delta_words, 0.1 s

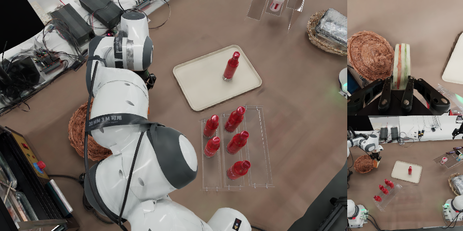R -132 869 447, -7 96 -26, 88 18 44, 37. Camera 1018, 0 92 38, 100 0 0

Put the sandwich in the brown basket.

R left 40 up 5 near 38 tipnear 1 tipleft 1 close 37
